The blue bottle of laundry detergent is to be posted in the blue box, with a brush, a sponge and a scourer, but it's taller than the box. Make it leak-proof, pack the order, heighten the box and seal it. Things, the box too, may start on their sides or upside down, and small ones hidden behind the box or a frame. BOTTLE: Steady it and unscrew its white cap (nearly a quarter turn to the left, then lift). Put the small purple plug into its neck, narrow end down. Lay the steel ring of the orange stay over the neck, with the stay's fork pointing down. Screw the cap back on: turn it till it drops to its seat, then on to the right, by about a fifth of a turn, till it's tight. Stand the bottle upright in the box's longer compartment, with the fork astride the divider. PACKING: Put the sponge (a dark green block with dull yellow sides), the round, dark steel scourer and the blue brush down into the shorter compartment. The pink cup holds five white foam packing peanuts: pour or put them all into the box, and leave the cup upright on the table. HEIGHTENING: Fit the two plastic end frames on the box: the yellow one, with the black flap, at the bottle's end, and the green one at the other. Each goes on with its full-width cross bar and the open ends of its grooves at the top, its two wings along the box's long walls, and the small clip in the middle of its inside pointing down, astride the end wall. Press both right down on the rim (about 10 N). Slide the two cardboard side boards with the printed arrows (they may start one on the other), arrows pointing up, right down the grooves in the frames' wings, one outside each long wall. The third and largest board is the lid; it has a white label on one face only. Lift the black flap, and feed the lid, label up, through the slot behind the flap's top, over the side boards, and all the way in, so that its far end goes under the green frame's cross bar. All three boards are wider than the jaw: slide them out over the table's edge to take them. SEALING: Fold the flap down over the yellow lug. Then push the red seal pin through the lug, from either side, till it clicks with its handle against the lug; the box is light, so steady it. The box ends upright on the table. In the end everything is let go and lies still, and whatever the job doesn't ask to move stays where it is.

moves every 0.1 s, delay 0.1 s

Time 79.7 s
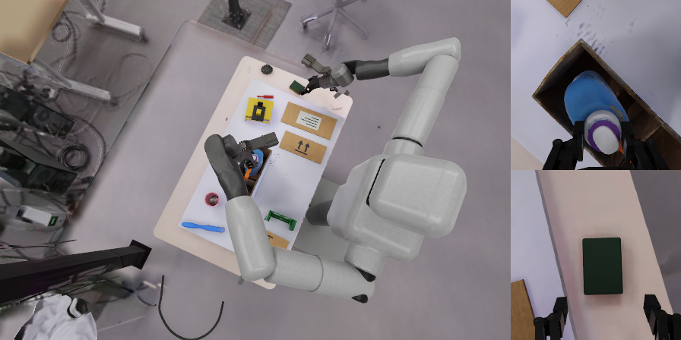C579 R558800413461587531562500579070e646692380 L498754312533594511531500405033e501667232

L500515499
L500509499
L500504499
Le502497503
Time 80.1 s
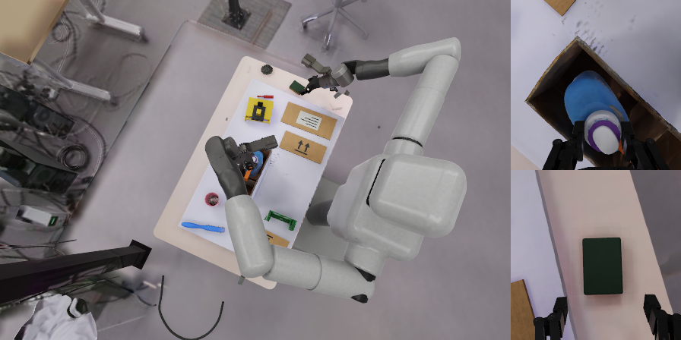C579 R558800413461587531562500579070e646692380 L498757312533594511531500405033e501669233

hold
hold
hold
hold
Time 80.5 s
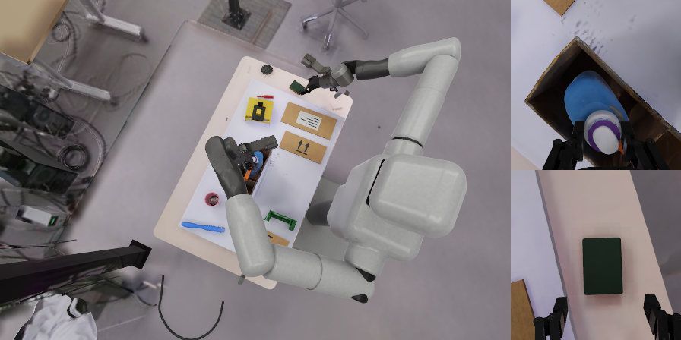C579 R558800413461587531562500579070e646692380 L498758312533594511531500405033e501669234

hold
L499503500
L499506500
L499506499
L499506499
L499507499
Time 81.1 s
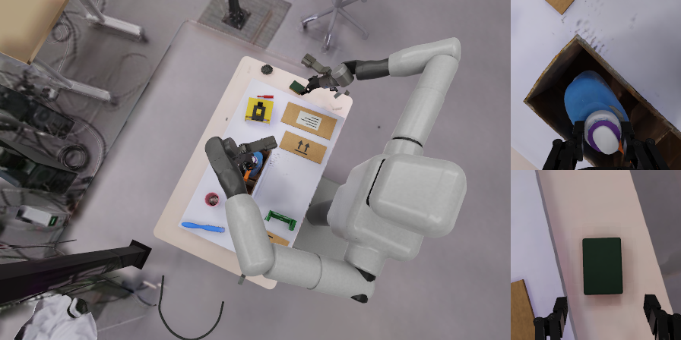C579 R558800413461587531562500579070e646692380 L498759312533594511531501405033e501669234

L500506499
L500506499
L500507499
L500506499
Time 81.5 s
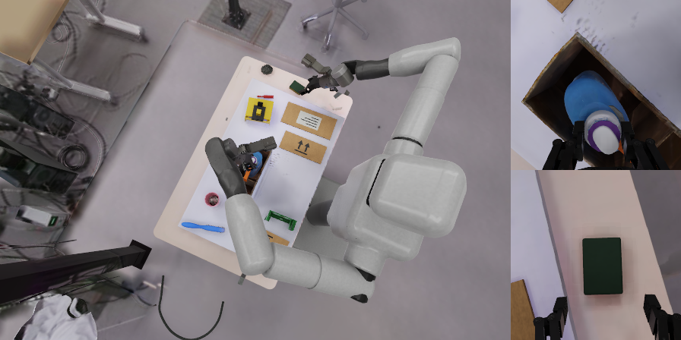C579 R558800413461587531562500579070e646692380 L497761312533594511531501405033e501670234

L501506499
L500507500
L500506499
L500507499
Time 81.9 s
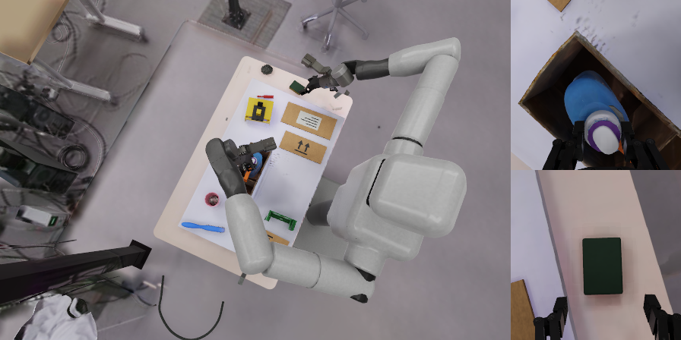C579 R558800413461587531562500579070e646692380 L498763312533594511531500405033e501671235

L500508499
L501506499
L501506499
L500508499
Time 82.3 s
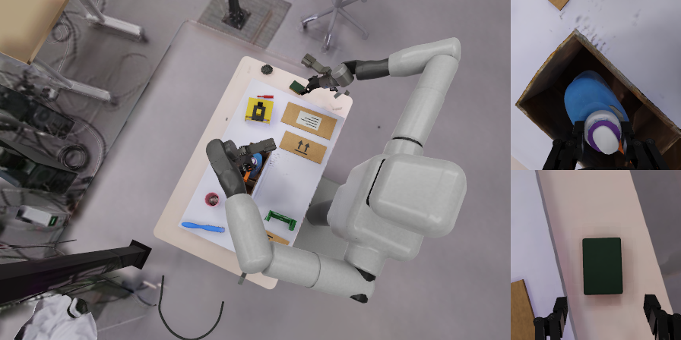C579 R558800413461587531562500579070e646692380 L497765312533594512531501405033e501672235

L500500500
L500500500
L500500500
hold
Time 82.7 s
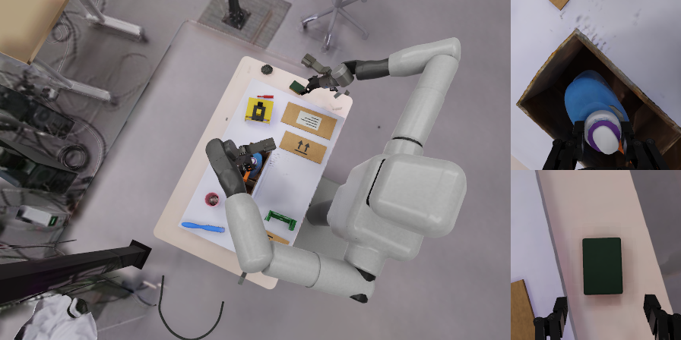C579 R558800413461587531562500579070e646692380 L497765312533594511531501405033e501672235

hold
L501501499501500500516
L501501499501500500516
L500500499500500500514
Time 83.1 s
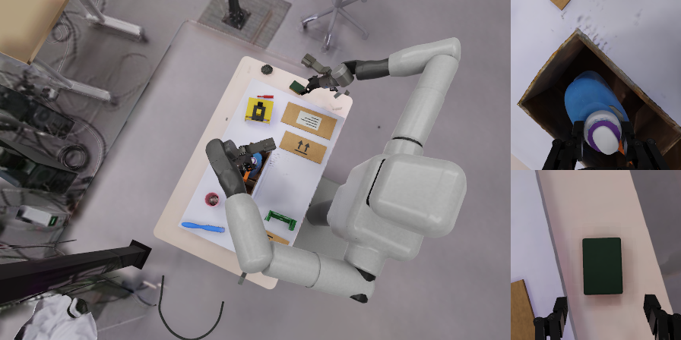C579 R558800413461587531562500579070e646692380 L497765312533594512531501405045e501672235

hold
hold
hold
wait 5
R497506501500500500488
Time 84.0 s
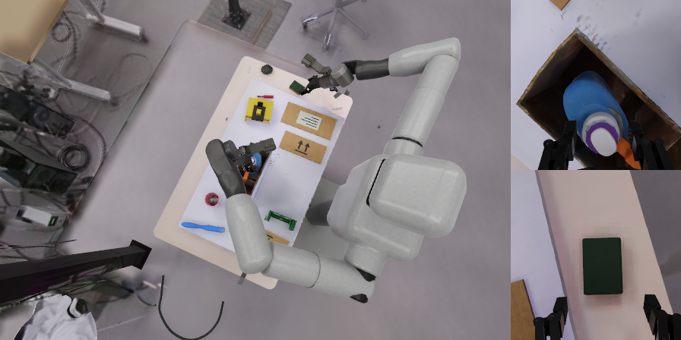C579 R558800413461587531562500579070e645692380 L497765312533594512531501405048e500672235

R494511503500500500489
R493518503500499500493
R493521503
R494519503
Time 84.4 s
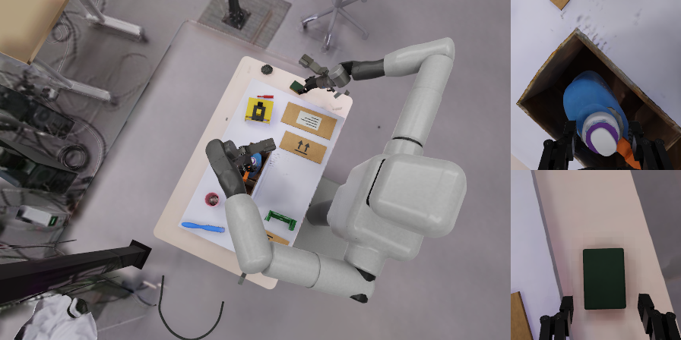C579 R555805415460586531562500579060e642695382 L497765312533594512531501405048e500672235

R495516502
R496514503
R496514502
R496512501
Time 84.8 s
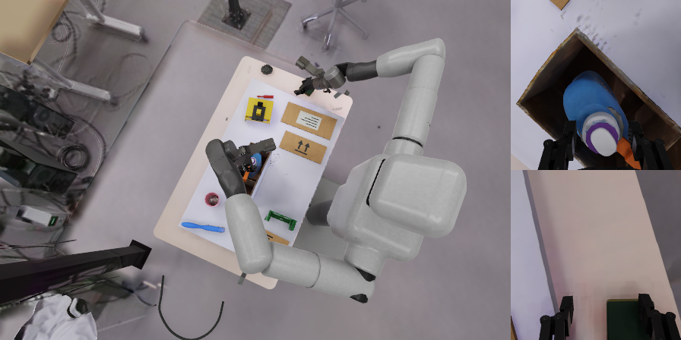C579 R552810417460586531562500579060e637698384 L497765312533594512531501405048e500672235

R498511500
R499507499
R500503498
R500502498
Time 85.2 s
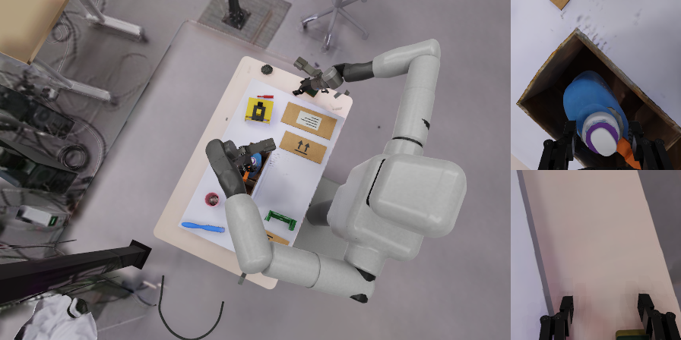C579 R552812417461586531561500579060e635699384 L497765312533594512531501405048e500672235

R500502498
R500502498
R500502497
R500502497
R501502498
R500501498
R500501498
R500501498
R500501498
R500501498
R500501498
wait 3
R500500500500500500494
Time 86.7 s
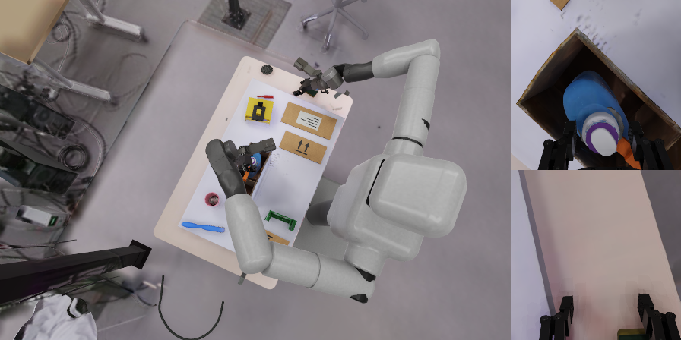C579 R552812417461587531561500579060e635699384 L497765312533594512531501405048e500672235

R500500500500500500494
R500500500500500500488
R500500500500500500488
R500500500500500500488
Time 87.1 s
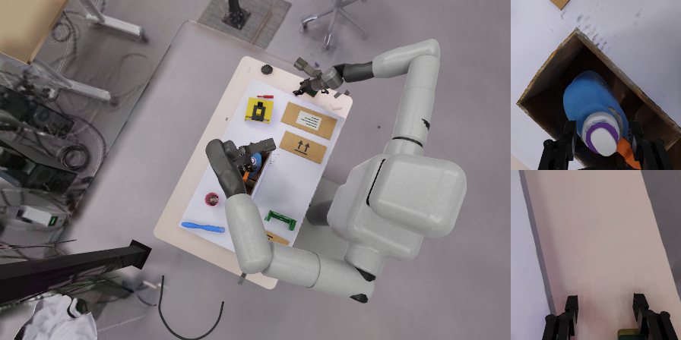C579 R552812417461587531561500579046e635699384 L497765312533594512531501405048e500672235

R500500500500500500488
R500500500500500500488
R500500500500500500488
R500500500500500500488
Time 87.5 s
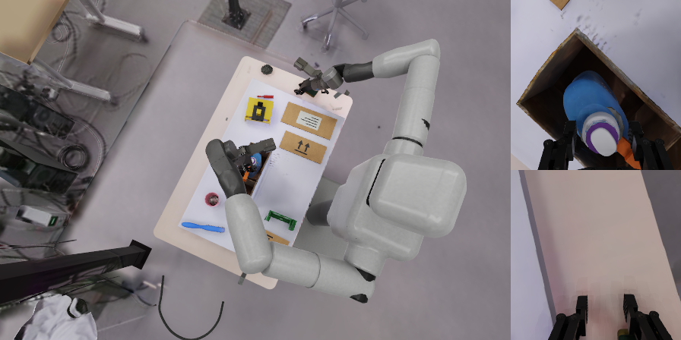C579 R552812417461587531561500579029e635699384 L497765312533594512531501405048e500672235

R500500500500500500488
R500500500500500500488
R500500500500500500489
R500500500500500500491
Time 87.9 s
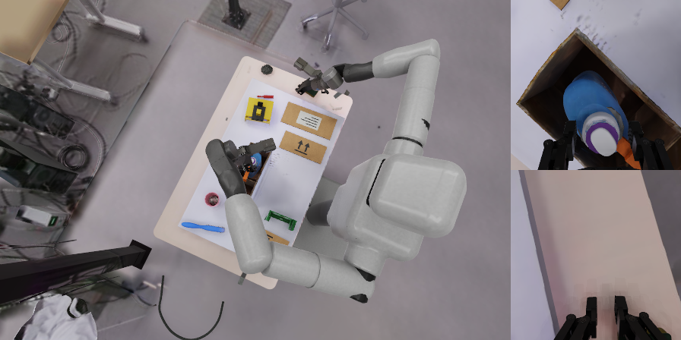C579 R552812417461587531561500579012e635699384 L497765312533594512531501405048e500672235

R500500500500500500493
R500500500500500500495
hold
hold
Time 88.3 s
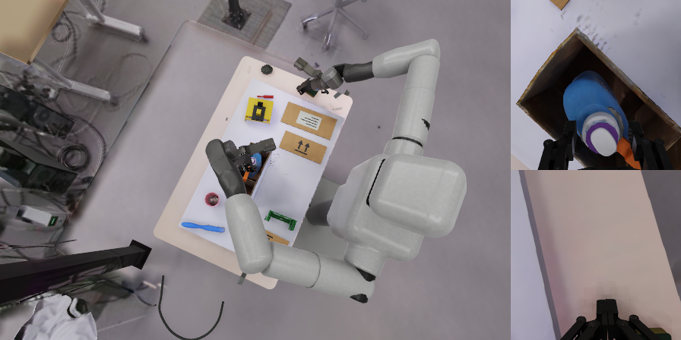C579 R552812417461587531561500579000e636699384 L497765312533594512531501405048e500672235

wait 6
R504493498500501500540 L498494499
R508486497500501500540 L496487498
R515476496500501500540 L492479498
R518470494500502501528 L489476496
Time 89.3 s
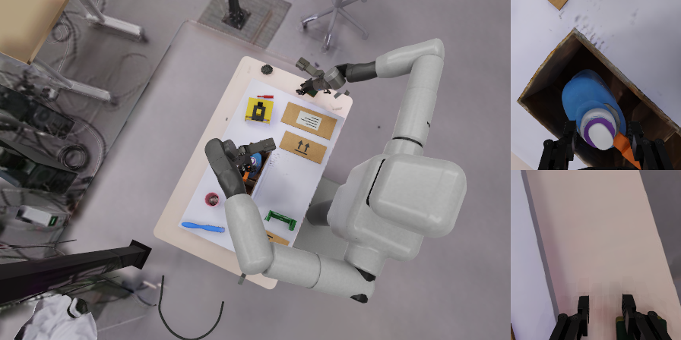C579 R556808415462587531562500578043e640696382 L496761311533594511530500405048e501670233

R525477489501502501516 L488482491502501501500
R529487485501502500507 L489489485504502502500
R533494484500502499500 L487496469506505503500
R533495487500503500500 L483498455508507504500
